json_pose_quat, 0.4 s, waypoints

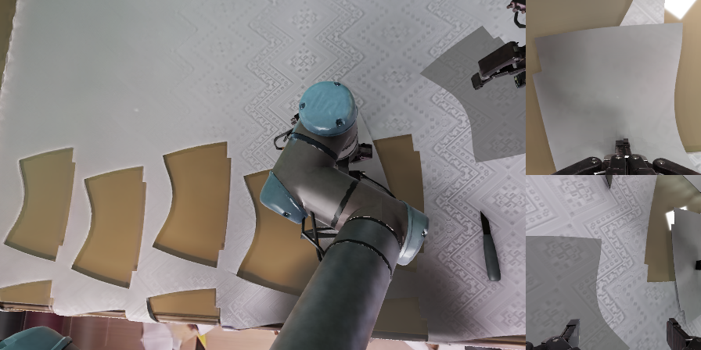R 660 -89 127, -7 40 -91, -15 90 41, 87. L 550 176 17, 1 -5 -100, 0 100 -5, 0. Camera 359 172 806, 20 21 -96, 4 -98 -21
{"right": {"position": [0.660, -0.089, 0.127], "rotation": [0.017, 0.082, -0.975, -0.208], "gripper": 0.087}, "left": {"position": [0.550, 0.176, 0.017], "rotation": [0.003, -0.001, 1.000, -0.026], "gripper": 0.000}}

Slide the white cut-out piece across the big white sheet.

{"left": {"position": [0.547, 0.194, 0.016], "rotation": [0.000, -0.002, 1.000, -0.023]}}
